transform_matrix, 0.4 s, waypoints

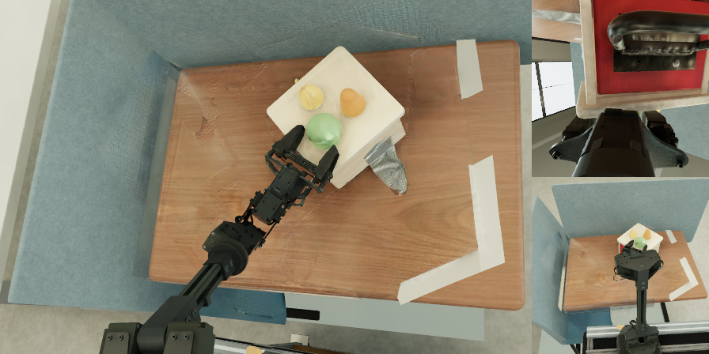R 375 -30 118, 86 -49 -10, 50 87 1, 48. Camera 163 -243 784, 22 38 -90, 14 -92 -35
matrix: -0.082 0.496 0.864 0.375 0.054 0.868 -0.493 -0.030 -0.995 0.006 -0.098 0.118; gripper: 0.048

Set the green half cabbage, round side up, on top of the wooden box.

matrix: -0.073 0.501 0.863 0.341 0.058 0.866 -0.497 -0.025 -0.996 0.014 -0.092 0.125; gripper: 0.049
